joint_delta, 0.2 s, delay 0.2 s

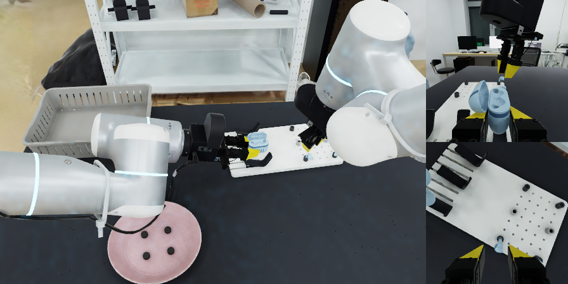R joints 44 -47 -35 108 -29 56 -1, 706 -200 86, 22 9 -97, 61 -79 6, 27. L joints 12 -63 -17 99 -49 71 137, 704 -57 74, 15 -95 -27, -99 -15 -1, 22. Camera 81 34 704, 72 1 -70, 0 -100 -1

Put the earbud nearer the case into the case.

R492497495511492524496499 L500499500501500501501478
